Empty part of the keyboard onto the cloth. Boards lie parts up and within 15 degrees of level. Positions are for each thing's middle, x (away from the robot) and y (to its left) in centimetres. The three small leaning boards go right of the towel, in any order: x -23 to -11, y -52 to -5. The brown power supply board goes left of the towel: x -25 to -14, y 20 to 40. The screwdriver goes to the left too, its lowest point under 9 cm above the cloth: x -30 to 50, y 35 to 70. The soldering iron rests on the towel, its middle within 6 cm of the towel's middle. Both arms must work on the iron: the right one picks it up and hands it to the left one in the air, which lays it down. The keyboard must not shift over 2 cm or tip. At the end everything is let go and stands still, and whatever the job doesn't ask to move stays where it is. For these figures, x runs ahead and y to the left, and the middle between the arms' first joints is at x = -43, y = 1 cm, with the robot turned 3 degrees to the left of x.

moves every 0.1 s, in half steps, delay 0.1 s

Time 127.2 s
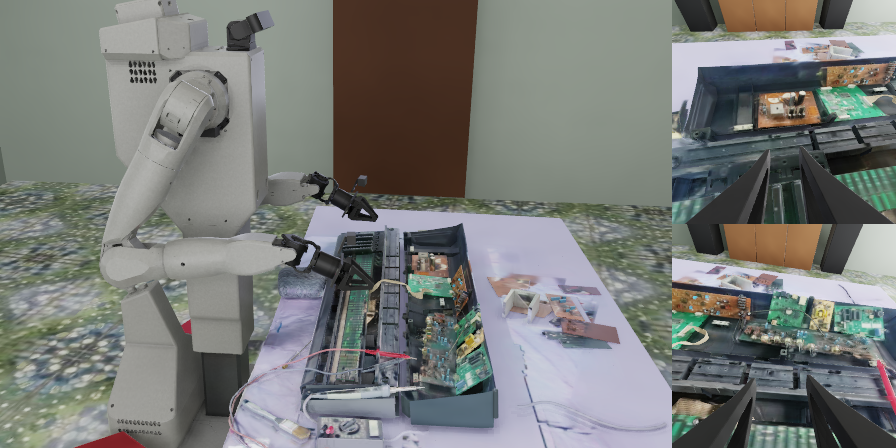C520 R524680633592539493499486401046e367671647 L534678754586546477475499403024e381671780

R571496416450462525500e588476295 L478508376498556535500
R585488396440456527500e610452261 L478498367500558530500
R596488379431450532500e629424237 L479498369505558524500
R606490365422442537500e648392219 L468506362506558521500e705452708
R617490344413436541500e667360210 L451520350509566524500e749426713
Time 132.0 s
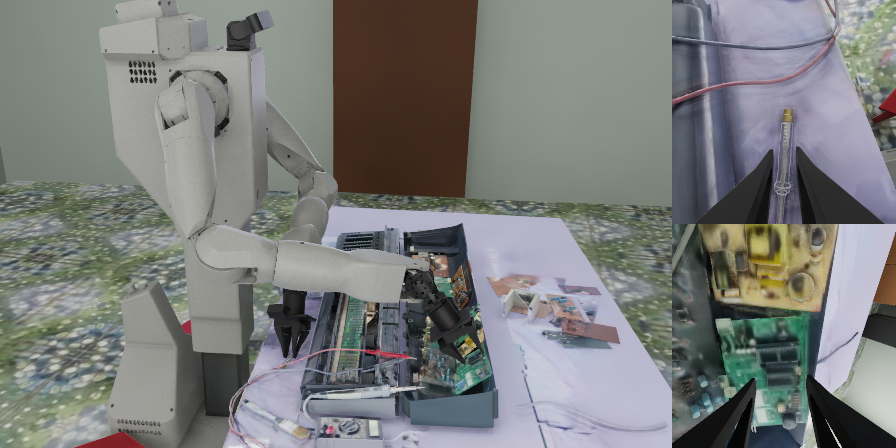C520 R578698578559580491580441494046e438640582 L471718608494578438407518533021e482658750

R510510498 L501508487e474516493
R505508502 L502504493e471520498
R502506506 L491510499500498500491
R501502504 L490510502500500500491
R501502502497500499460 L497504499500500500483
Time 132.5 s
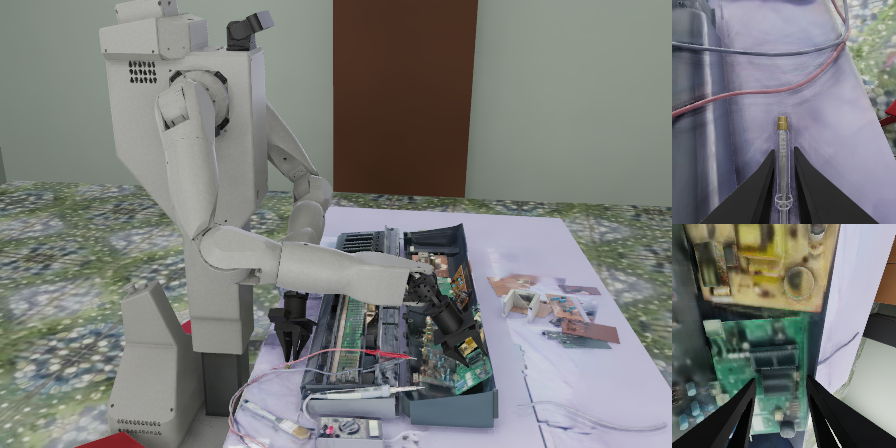C520 R580699578559580490580441494046e440641583 L472719605494577437407519532014e478660748

R501502502497500499460 L500502500500500500488
R501502502500500500469 L502502499500500500490
R501502502500500500472 L502502499500500500490
R501500502500500500472 L502500499499498498490
R501500502500500500472
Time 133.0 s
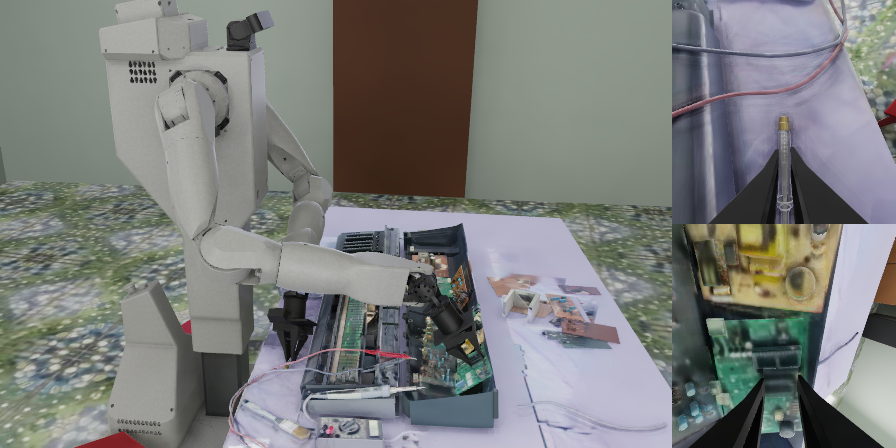C520 R580699578559580490580440495029e440641583 L471719605494577437407519532011e478660749

R499492498 L500490506
R495482493 L495476510
R491464486 L498452522
R488450485 L498430529e505502537
R487432477 L501434525e504502533
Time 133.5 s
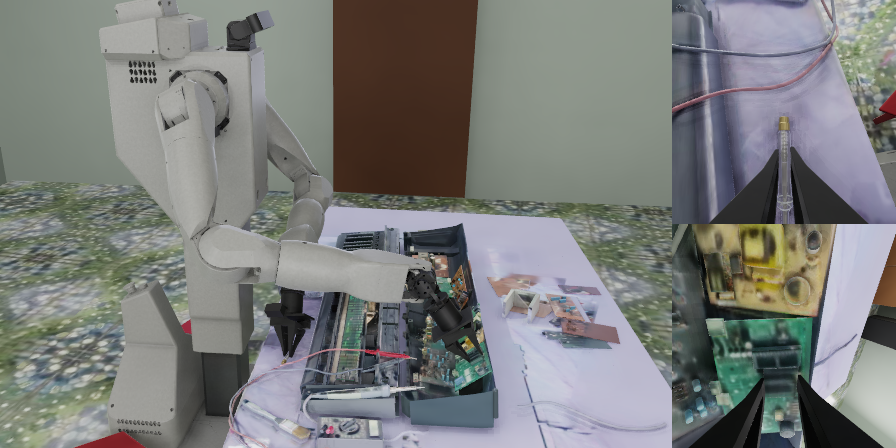C520 R579697579558581491581441495029e439639582 L470715609495578438407519533011e478660751

R485424478 L503452518
R487440483 L497478510
R491462488 L497492503
R493484494 L498494501
R496496495 L497494499
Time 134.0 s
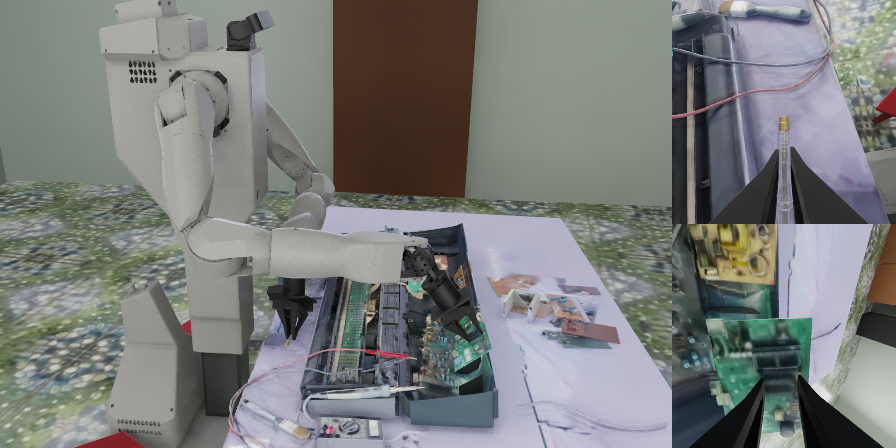C520 R577682575559580490580440495029e436634576 L471707611496578437407521532010e479660756

L497496499
hold
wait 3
R481500507501500504490 L503498514
R463502516501500508490 L506496528501498502490
R417502531502500516490 L513492563501494504490
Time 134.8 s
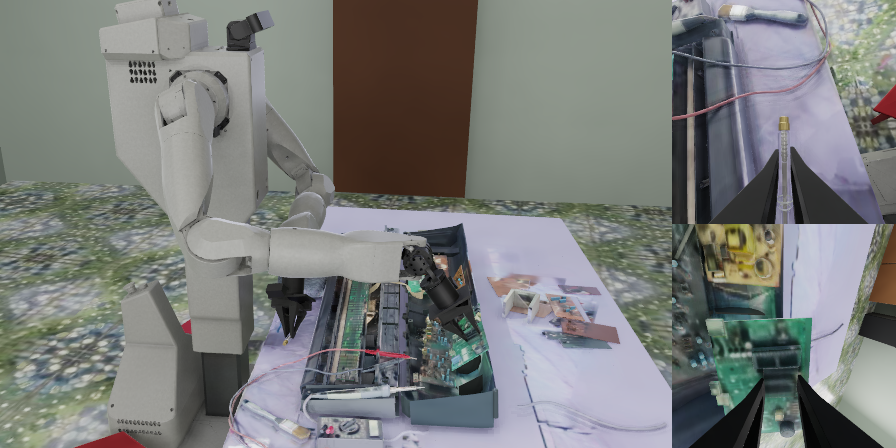C520 R575683577558581491581442494029e434633575 L470706613495577437407520532010e480660758

R382500539504500522490 L517492592504492505490
R354504548503500526490 L525488625502488506490
R403504525500500517490 L521498586501492504490
R399508531501498519490 L520494601502490506490e492494599
R435500520500500513490 L510492567501494504490
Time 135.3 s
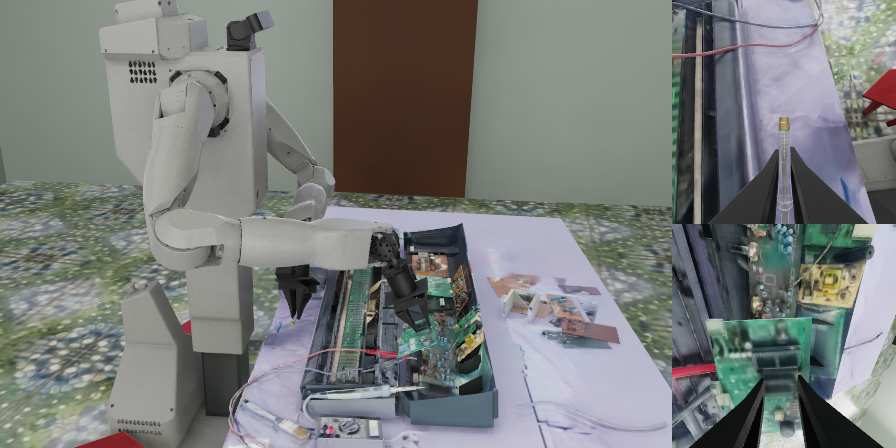C520 R549684587542590493590457492029e419626567 L474703633495578438405516527010e480660777

R402504536503498518490 L515482593500492504490e492486595
R432504517500502511490 L515494569501492502490
R402508534502500516490 L520490599501490504490e489478596
R427504523500500513490 L513494570503494503490
R406510535502498516490 L517488598502492506490e490470593
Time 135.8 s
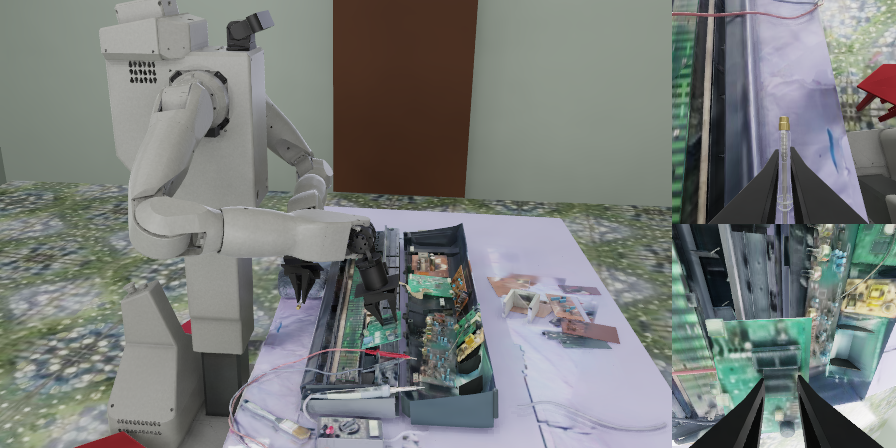C520 R529685595531595496595469491029e411617562 L476700651496578438403513521010e478657794

R429506522500500513490 L515492569501494502490
R405508531502500516490 L518486600501490504490e483464598
R424506524500500513490 L516492571501492502490
R386514538501498519490e466442483 L518490600501492504490e480456597
R357516553502500523490e466420478 L521490631501490504490
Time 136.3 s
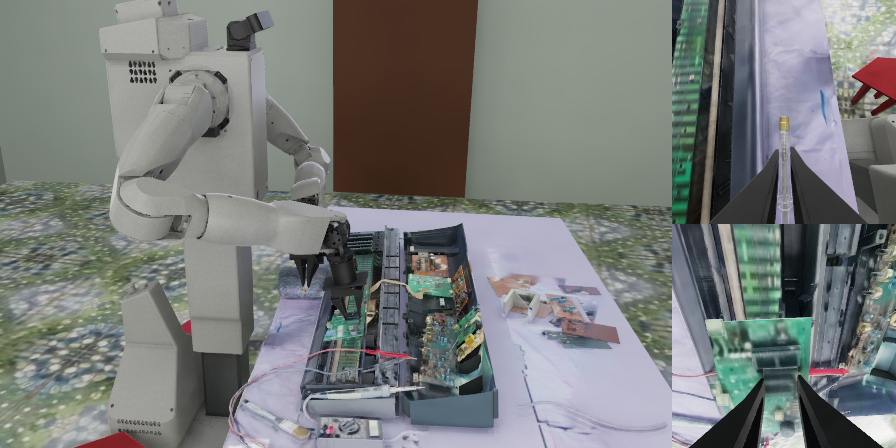C520 R508686603518598498598482491029e403605557 L480698670497579438402509516010e474650815

R322534566503500526490e468404478 L521488659502490506490e454418647
R292550577504498533490e475400479 L526494685502488506490e440400661
R317586566503500526490e468466495 L521498701502488506490e426382668
R347612553502498523490e461530510 L517496718502490506490e410364672
R398628536501500515490e457584527 L515498718502490506490e403358664
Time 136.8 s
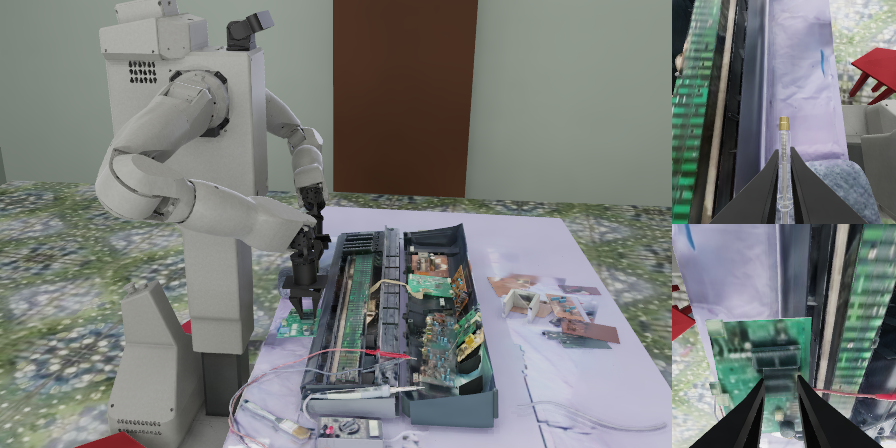C520 R481694614506600499599494491029e398596555 L483696693499578438401507511010e468639834

R443588525503502509490 L513498696503492503490e409370640
R488568513 L510500699503492503490e406364631
R518528496 L507500674503494503490e415378610
R514530493 L507502679503494503490e412374601
R499516503 L505502652503496501490e426392581
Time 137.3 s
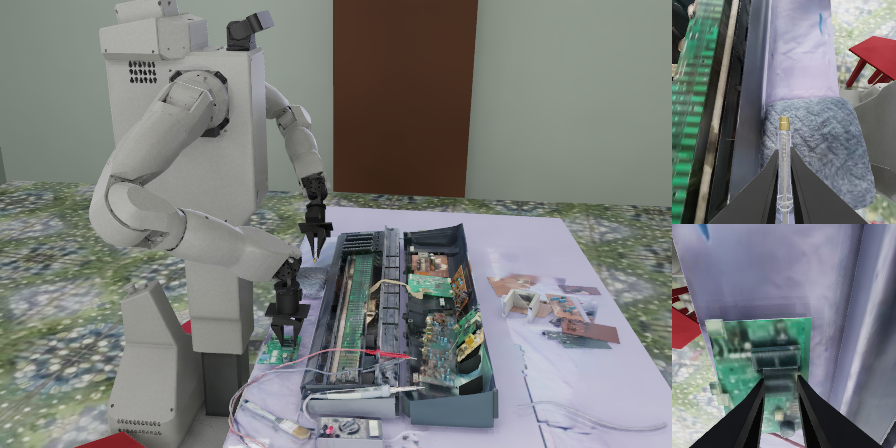C520 R471714617501600500599499490029e392610560 L485696718499578438400504507010e456622853

R501520502 L505504656503496501490e423388573
R504514499 L504506626e439410555
R506508498 L504508633504496500490e439408548
L504508597504496500490
R503502501 L505510605504496500490
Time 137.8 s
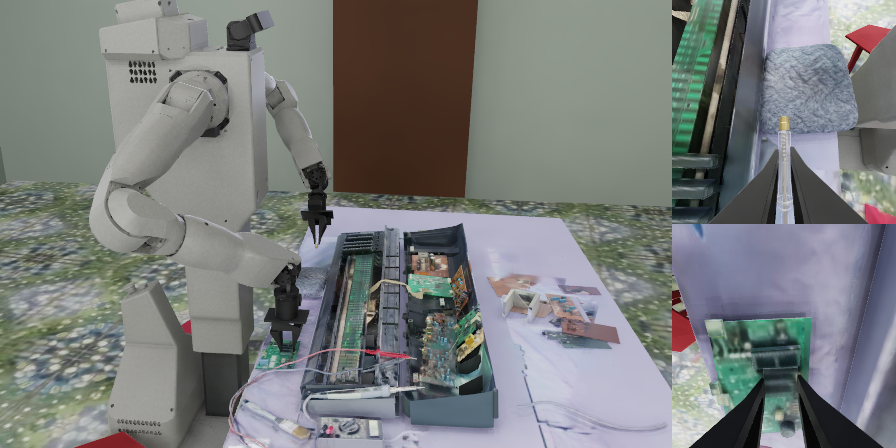C520 R470717617500600500599500489029e392613561 L485696745500578438400503505010e443602866

R504502499 L504504567
R504500499500500500516 L505508599503496503490
R504500500500500500516 L508510631503496503490
R502500499500500500514e493510505 L508510659503494503490
L511512673507492502490
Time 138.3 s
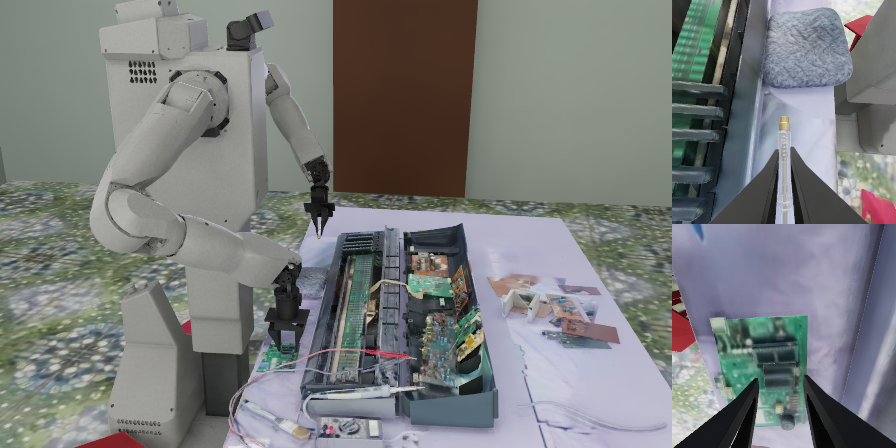C520 R471717617500600501599500490042e392613561 L487696768500578437400503504010e435588870

R496504501 L506522660505494502490
R494504502 L506532647
R503482497500502500500 L506552619
R505462496502506499500 L506566596503496501490
R509446484512534504500 L501570561
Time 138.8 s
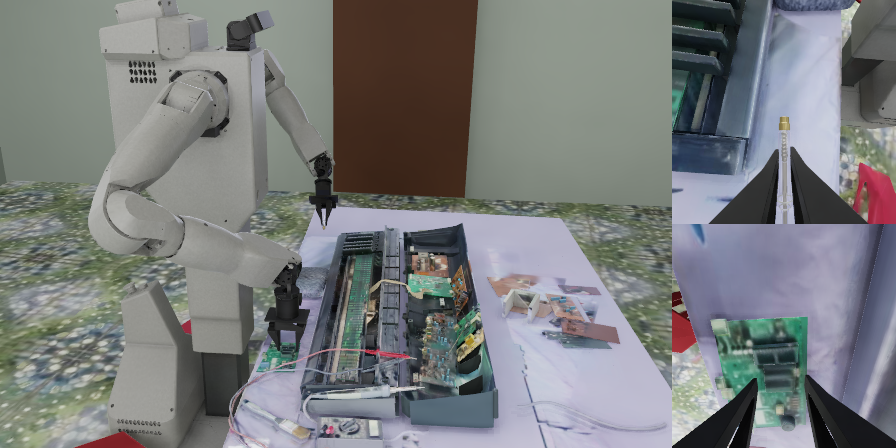C520 R471716618500600502599501488043e391613561 L490704804502579439400502500010e428577872

R512442470521558509500 L500568534
R511444455524574512500 L502552510
R506442453529584515500 L500540500
R511432445535598513500e400520529 L499524498
R522416428542616510500e362566560 L498514501
